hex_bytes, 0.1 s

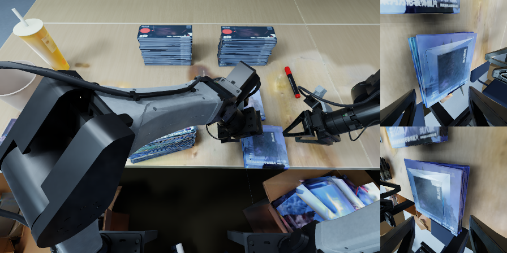R 294 466 219, -60 80 4, 80 60 0, 66. L 165 470 221, 60 80 -2, 80 -60 -4, 66. Camera 544, 0 88 47, 100 0 0

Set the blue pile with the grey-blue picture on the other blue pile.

8008008007F880B7FB5828017F780380080080055F
